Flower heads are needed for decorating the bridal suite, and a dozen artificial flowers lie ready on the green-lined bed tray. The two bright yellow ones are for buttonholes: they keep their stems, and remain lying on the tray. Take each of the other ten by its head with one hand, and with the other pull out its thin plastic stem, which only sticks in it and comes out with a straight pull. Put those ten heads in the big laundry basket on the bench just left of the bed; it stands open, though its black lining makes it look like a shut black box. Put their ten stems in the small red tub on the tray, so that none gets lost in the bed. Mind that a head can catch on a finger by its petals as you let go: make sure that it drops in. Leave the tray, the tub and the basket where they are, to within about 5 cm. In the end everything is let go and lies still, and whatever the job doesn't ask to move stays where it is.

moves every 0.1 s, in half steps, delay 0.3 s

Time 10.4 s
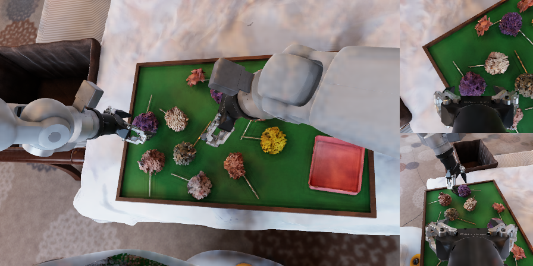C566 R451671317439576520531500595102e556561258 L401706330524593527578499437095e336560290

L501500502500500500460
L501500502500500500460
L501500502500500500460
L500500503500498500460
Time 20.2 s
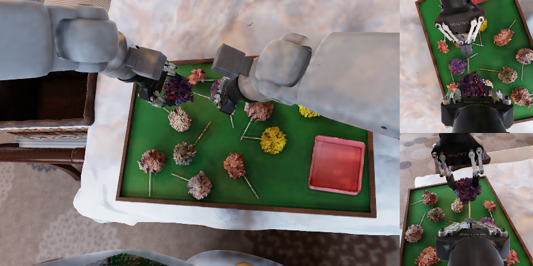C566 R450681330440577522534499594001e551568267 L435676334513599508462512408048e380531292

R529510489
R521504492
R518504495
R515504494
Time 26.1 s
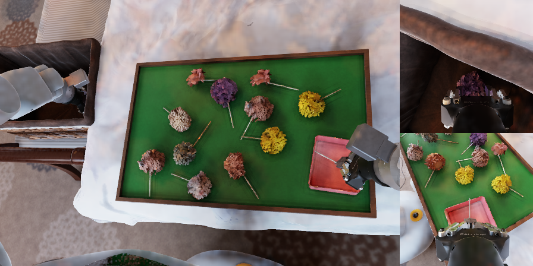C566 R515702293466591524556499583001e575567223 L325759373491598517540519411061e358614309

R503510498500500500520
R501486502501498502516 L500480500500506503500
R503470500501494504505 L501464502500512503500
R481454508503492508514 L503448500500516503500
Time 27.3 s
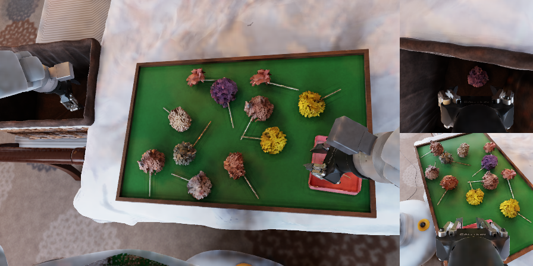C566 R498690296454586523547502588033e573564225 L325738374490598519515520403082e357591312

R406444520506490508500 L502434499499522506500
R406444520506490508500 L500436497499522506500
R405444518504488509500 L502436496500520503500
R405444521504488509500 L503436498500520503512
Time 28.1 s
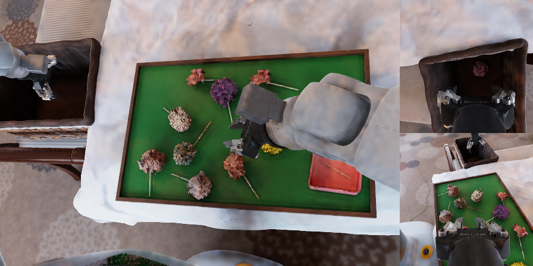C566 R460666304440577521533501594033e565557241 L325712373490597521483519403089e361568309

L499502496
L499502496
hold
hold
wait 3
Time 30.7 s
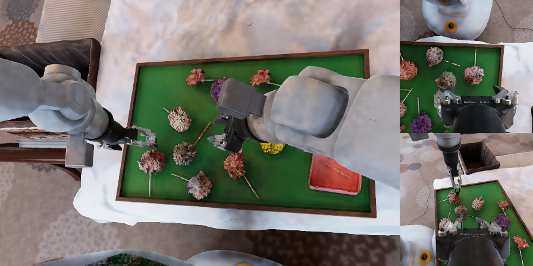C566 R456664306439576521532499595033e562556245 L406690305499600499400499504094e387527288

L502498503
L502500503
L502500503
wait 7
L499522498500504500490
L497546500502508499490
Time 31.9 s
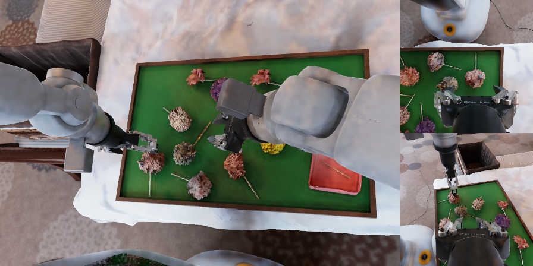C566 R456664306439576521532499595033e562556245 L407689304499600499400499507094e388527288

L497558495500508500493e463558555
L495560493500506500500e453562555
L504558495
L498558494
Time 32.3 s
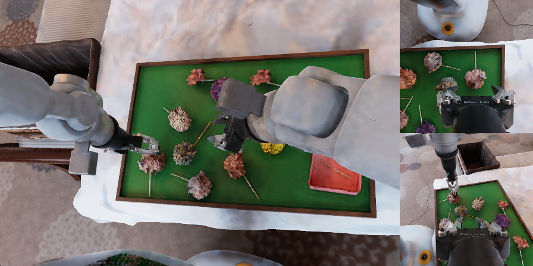C566 R456664306439576521532499595033e562556245 L407693304499600500401499510086e389530291

L498548497e484552536
L498540497e476546529
L502522499499498498460
L502508499497500500460
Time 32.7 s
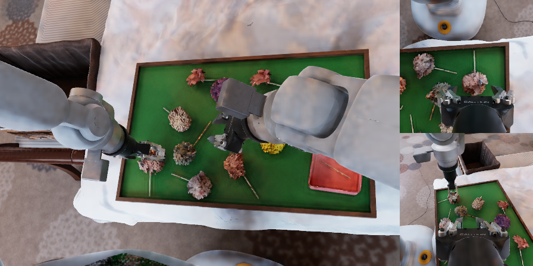C566 R456664306439576521532499595033e562556245 L405706304499600501401499513085e384542302

L500500500500500500460
L500500500500500500460
L499498496500500500460e480504499
L499498496500500500460e480504499
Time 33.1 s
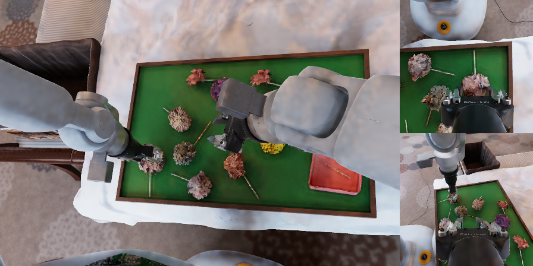C566 R456664306439576521532499595033e562556245 L405710304499600500401499513053e381547305

L502474496499500498460
L502448499
L511422509504488499490
L521408512508476497490
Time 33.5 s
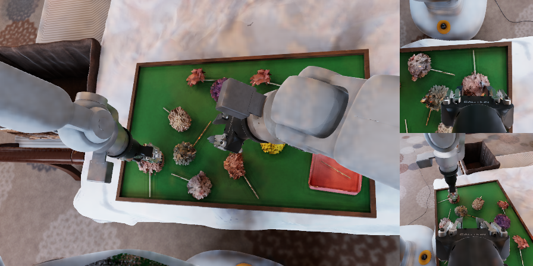C566 R456664306439576521532499595033e562556245 L405709303499600500401499513050e379546304

L551416523510470493490
L570430529510466493490
L580438534511466492490
L581440538511466492490
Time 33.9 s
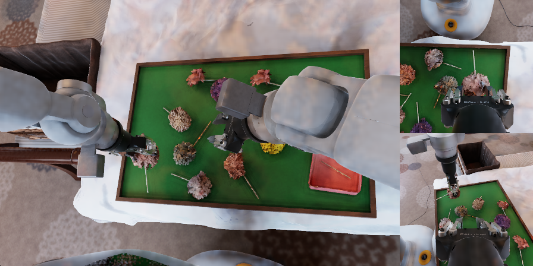C566 R456664306439576521532499595033e562556245 L408696304500600502400500504050e376536295

L581440538510466490490
L582440540510466490490
L549464524504436488490
L518486512497406485490e456526514
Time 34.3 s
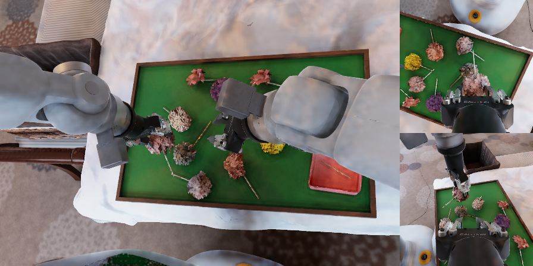C566 R456664306439576521532499595033e562556245 L422684310504600509403506476050e376530289

L499498498491394484490
L502498496492394481490
L503498498495442489490e480514507
L504500492498488497490e509492496
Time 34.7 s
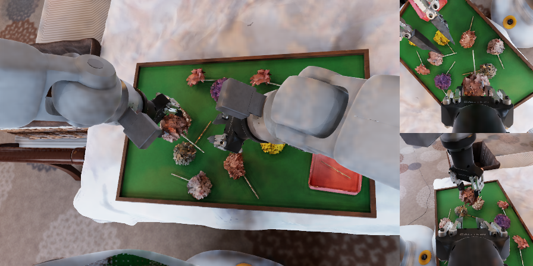C566 R456664306439576521532499595033e562556245 L433676316506599514434515426050e373531289

hold
L498500497
L498500497
L498500497
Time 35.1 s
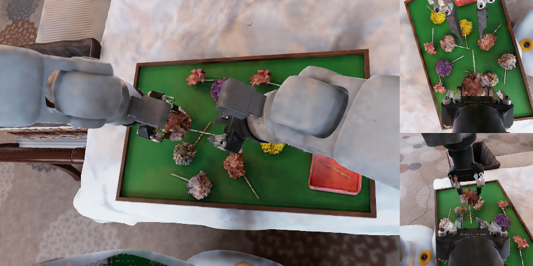C566 R456664306439576521532499595033e562556245 L434676316508599515465516408049e368534291

hold
hold
hold
hold
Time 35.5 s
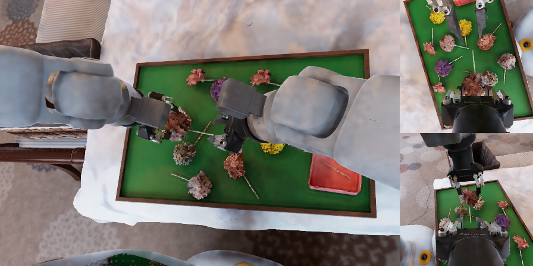C566 R456664306439576521532499595033e562556245 L433676316507599514465516408049e368534291

hold
R493520505500496500500
R485538510500492500500
R481548511497492500500
R478546511497492500500
R477542509500492500500
R477540506500492500500
R476536505500494500489
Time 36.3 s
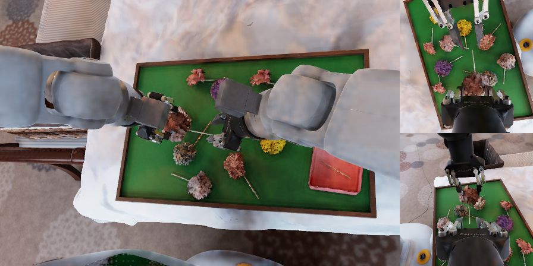C566 R453671308438576518527500596034e559559252 L433676316508599514465516408049e368534291

R475532506500498500489
R485520503500500500470
R493508500498500501475
R497500502500500500487
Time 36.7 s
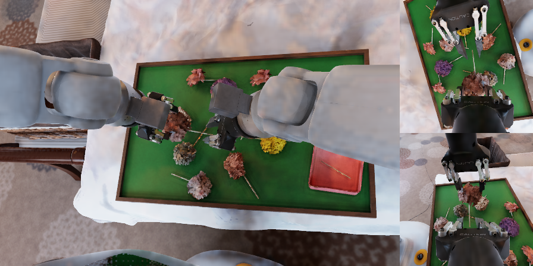C566 R448678309438577515523500597028e555563260 L433676316508599514465516408049e368534291

R497500500
R514504495
R527506493
R533508491
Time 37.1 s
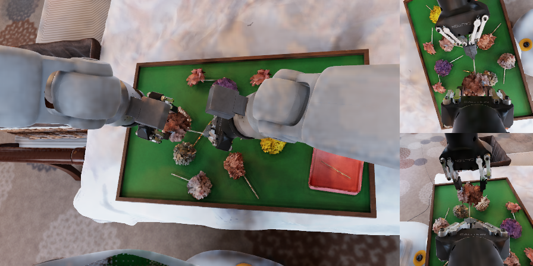C566 R447680309438577515523500597001e554564262 L433676316507599514465516408049e368534291

R527506493
R521504495
R518502495
R517502496
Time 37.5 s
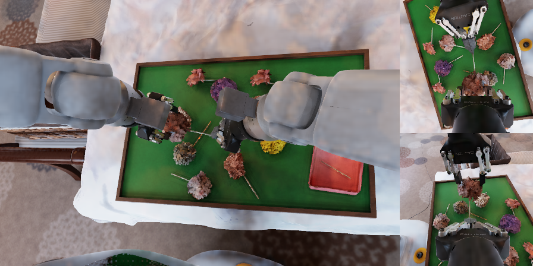C566 R451681308438577515523500597001e556564260 L433676315507599514465516408049e368534291

R515502497
R515504497
R515502497
R509502499
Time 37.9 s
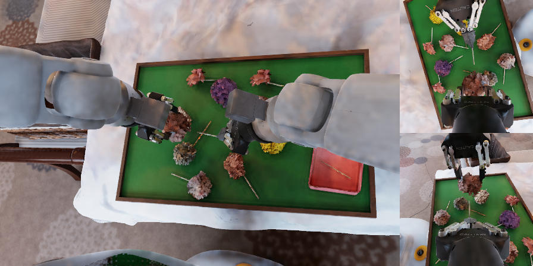C566 R454682307438577515523500597001e558564257 L433676315507599514465516408049e368534291

hold
hold
hold
L497502510499496498490e498502501
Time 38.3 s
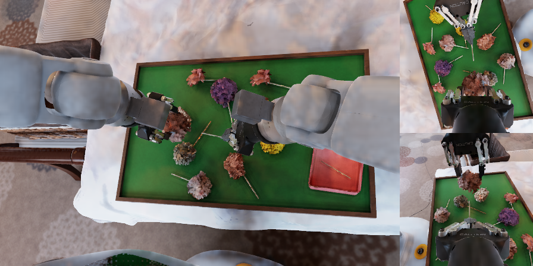C566 R456682307438577515523500597001e559564256 L433676315507599514465516408048e368534291

L487506536496484498490e493508505
L467516575495470496490e486518512
L445528612495456493490e480528517
L413536640497444492490e473536521
L375542659498438494490e469540522
L335546668501434494490e466546521
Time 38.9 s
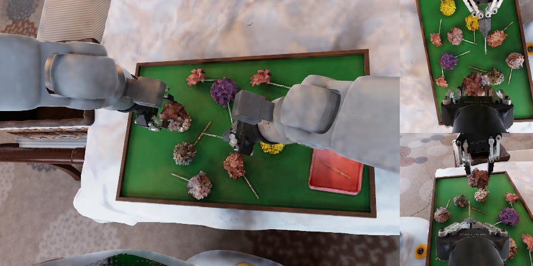C566 R457682307438577515523500597001e559564256 L430678325508599513479514403048e366536292

L299546666506434498490e467548519
L270542652508436501490e467548519
L253534632511440505490e467548516
L247522610513446508490e469546512
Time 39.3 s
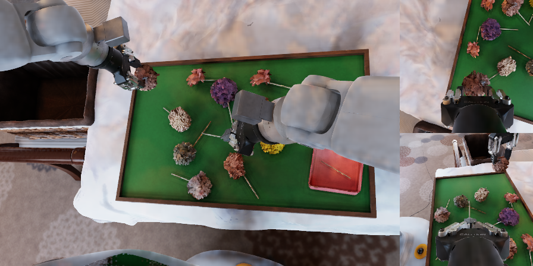C566 R457682307438577515523500597001e559564256 L404686356508599515523513404048e360544296

L262508582514456510490e471540508
L293498558512466511490e476532505
L341494539510476510490e483524504
L403494522507486507490e490516502
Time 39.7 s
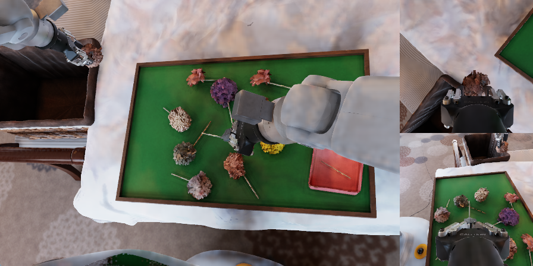C566 R457682307438577515523500597001e559564256 L357692381498597524558520421048e354553299

L459496507502494503490e496506501
L488500501
L497502500
hold
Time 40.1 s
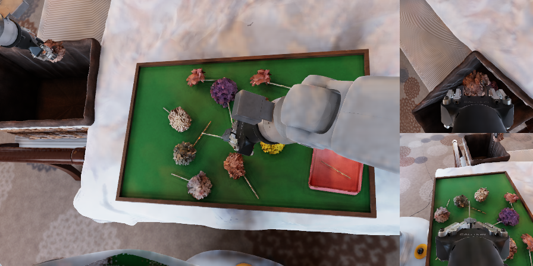C566 R457682307438577515523500597001e559564256 L330691388490595529568528433048e350558300

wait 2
R521504495 L493524497
R540508491498500497500 L486544498501502502490
R550510491497504495500 L481558494
R550510494498504494500 L481558494502500503490
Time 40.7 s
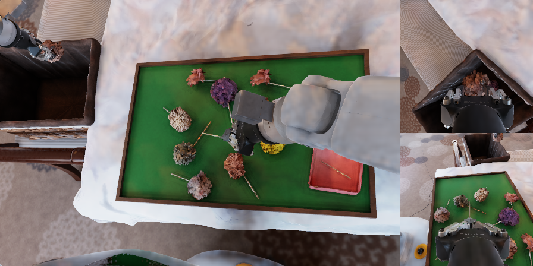C566 R457682307438577515523500597001e559564256 L329692388489595529568528433047e350559300

R550512491498502494500 L482556495
R549510490499502496500 L485558493
R550510491499504496500 L482556495503500500490
R549510490498504494500 L480556497
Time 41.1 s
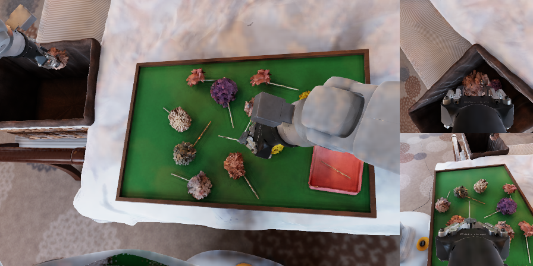C566 R465684305440579515524500597001e562564251 L326701388488594530567530433047e349565302

R549510490498502494500 L481558494501500502490
R549510490 L480556497502500503490
R551510493499504496500 L483556497
R551510493498504494500 L482558495502500503490
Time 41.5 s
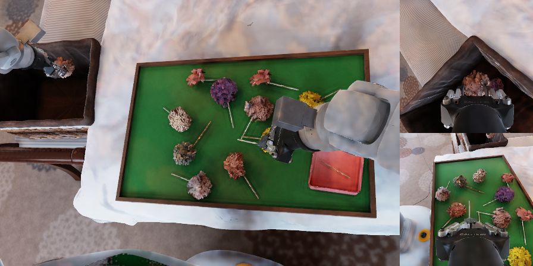C566 R476687303443581514525501597001e565563245 L323714387487594532567532433047e349574305

R550510491498502494500 L482556495
R551510493499504496500 L487558495
R551510493499504496500 L487556499502500503490
R551510493498504494500 L490556500
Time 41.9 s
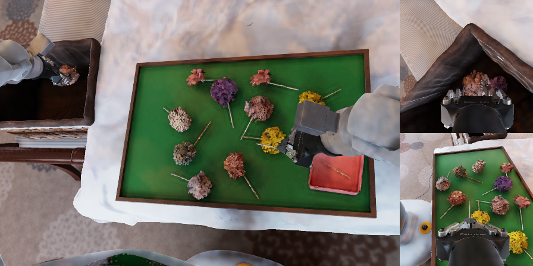C566 R486689300446583514526501596001e568562240 L319725386485593533566534434047e349584307

R551510493498504494500 L494558499
R551510493 L493558500502500503490
R551514493499502496500 L496558501
R550516494500504493500 L498558501503502500490
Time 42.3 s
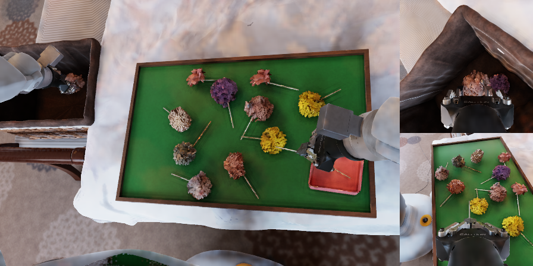C566 R496691298450585514528501596001e570562235 L317737385484593534566536434047e350594308

R547520494498504494500 L498558504504502502490
R544524493 L498558501
R543532494499502496500 L504554502
R537538491 L500546503501500502490
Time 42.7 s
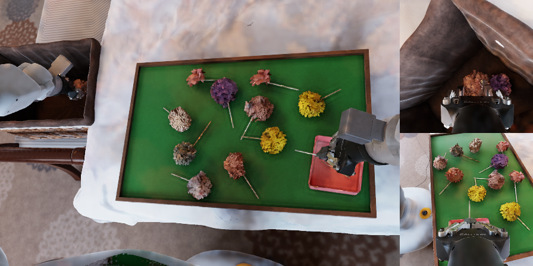C566 R505694296453587514529500596001e571562231 L316747385483592535566537435047e352605309

R529542492 L500526503502500503536
R527548493 L501506502501502502536
R521546495 L501496504500502500531
R514542495 L501498502500500500512
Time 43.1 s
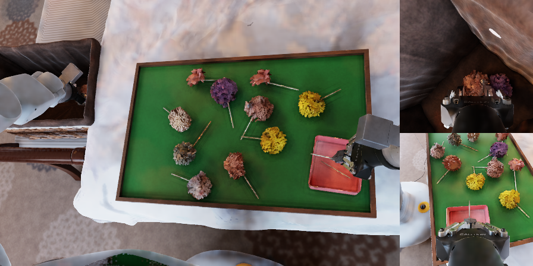C566 R513700295455588514530500595001e572565231 L315758385481591536565539435049e355618307

R506524498499502498520 L498496501
R502510499499500498520
R500482503501500502516 L500474500496508501500
R498462501502500506505 L498454497492516503500e505446518
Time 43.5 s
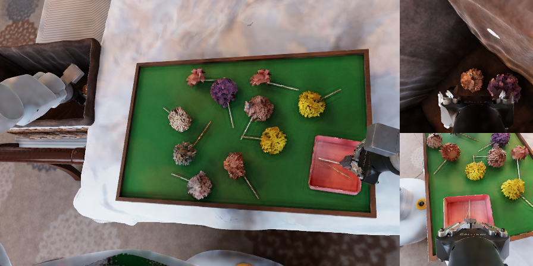C566 R517708294455588514531500595003e573568233 L316758385481591537565540435082e356618307

R482440515504500509514 L500426500491522504500e505420521
R464430528504502509513 L504418492487526506500
R439424545504500509509 L511412492488528504500
R425424553505500511500 L510414486486528505500
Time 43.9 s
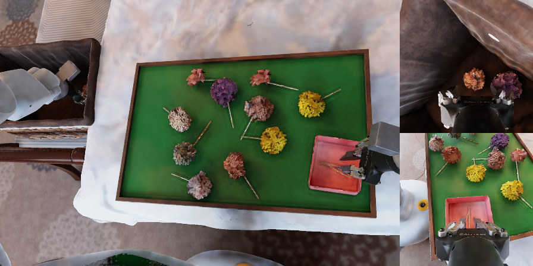C566 R517704294453587514531501595022e573567231 L316752385483592535559538429082e356611309

R416424554507498510500 L510414483488528504500
R416426552504498509500 L515412487488528504500
R416424554504498509500 L514412485488528504500
R418426553504498509500 L515412490490528502500
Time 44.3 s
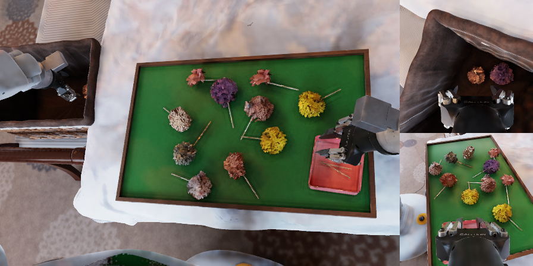C566 R504689302447583517532501595032e571563231 L318735383486595529541533415082e357593311

R418426553504498509500 L512414486488528501513
R418426553504498509500 L512412486488528501513
R453456533 L507446495494516502509
R484486512 L502482499
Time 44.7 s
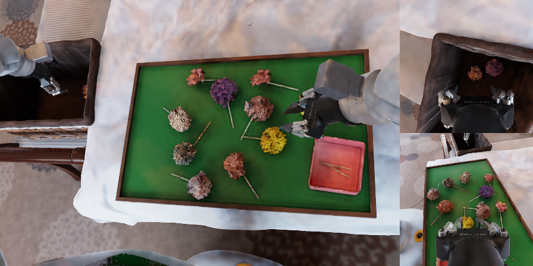C566 R488674313441578519532501595033e568559236 L321718380489597523521525406083e359577311

R501502502 L501502492
L499502496
hold
hold
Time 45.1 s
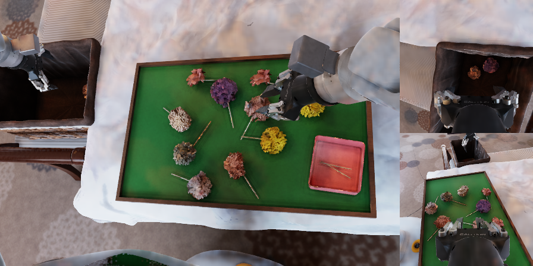C566 R480666318438576520531500595033e565557240 L322709379491597521512522403094e360569309

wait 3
L500500500e500498500
L503498500501504502500e502498499
L507498503500508503500e503496500
L511498502500510503500e503496500
L516498506501514504500e504494499
L522498507499518506500e507492500
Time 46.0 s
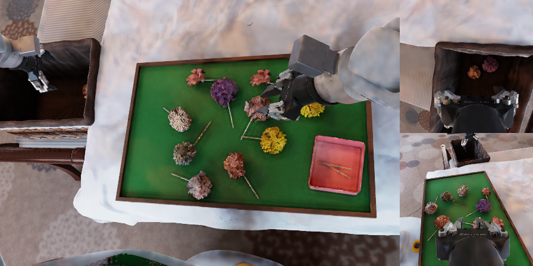C566 R480667318438576520531500595033e565557241 L322709379490597521510522403094e360569309

L527496508499520506500e507492500
L530494511500524507500e507488500
L534494510499528508500e509488499
L541494513499530508500e512488499
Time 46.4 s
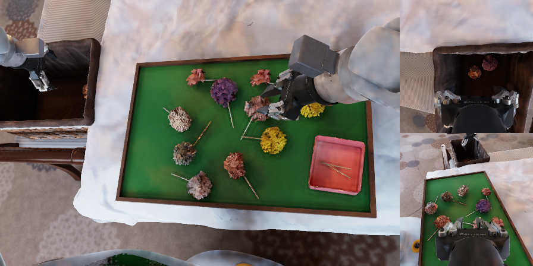C566 R480667318438576520531500595033e565557241 L324708380488597521498521402094e361568309

L546492517501532509500e512486499
L552492518501536509500e512484499
L556490517501540509500e513484498
L563488519501542509500e513484498
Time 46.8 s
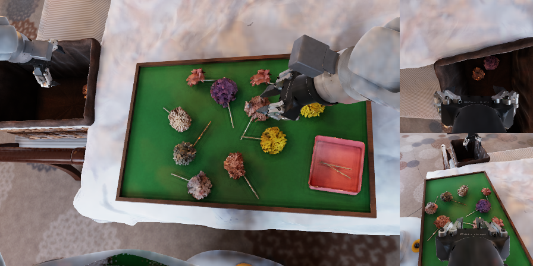C566 R480667318438576520531500595033e565557241 L328707382485596523479520404094e363566309

L571488518501544509500e513482498
L579488518503546508500e516482498
L585486516503550508500e516482498
L592486513503552508500e515482497
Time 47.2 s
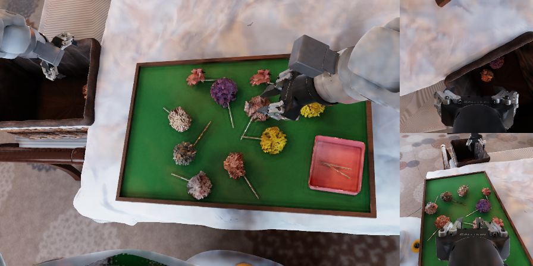C566 R480667318438576520531500595033e565557241 L340705386485595529447517417094e366562309

L600484510502554506500e517480496
L604484505502556506500e517480496
L609484499502558506500e517480496
L614484491501558504500e518480495
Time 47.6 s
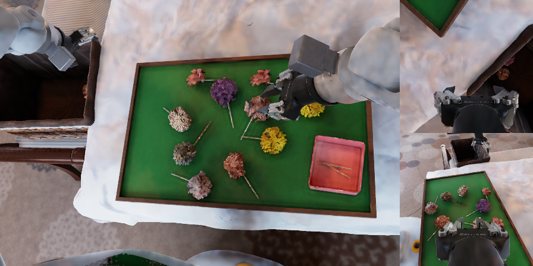C566 R480667318438576520531500595033e565557241 L356702389491593535419514443094e369559309

L616484484501560504500e518480495
L616484477501562504500e517480493
L618486466501562504500e517480493
L612486458499562506500e517478493
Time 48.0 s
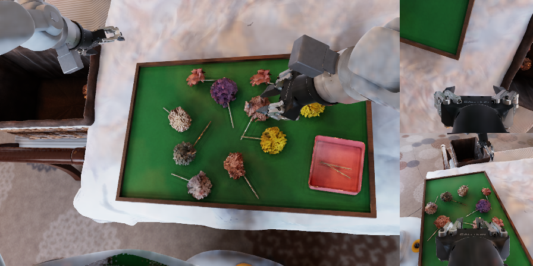C566 R480667318438576520531500595033e565557241 L377699388502593538402509483094e373555308

L611486449499562506500e519478492
L603486442499562506500e517478490
L596486435497562507500e516480491
L586488432497560507500e516480491
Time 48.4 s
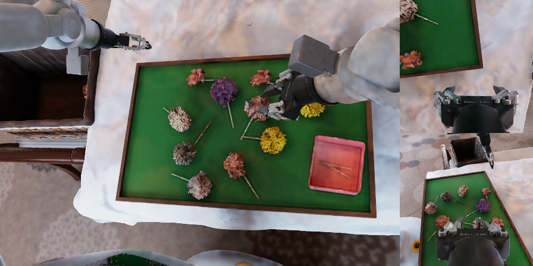C566 R480667318438576520531500595033e565557241 L396697382512593535403504523094e376552307

L579488427497560507500e517480490
L569490424496560508500e517482490
L559490424496558508500e516482491
L549490427497556510500e515482490
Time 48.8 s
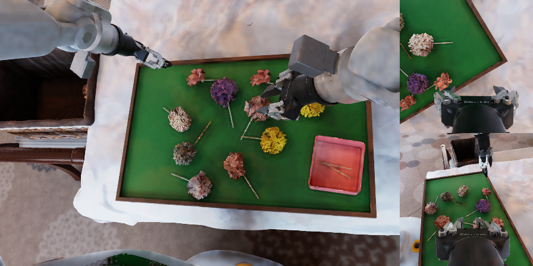C566 R480667318438576520531500595033e565557241 L415694368521595524427499568094e380547305

L539492426498554511500e515482490
L532492431498552511500e515484490
L522492433496550512500e513484491
L515492441496546512500e513486491
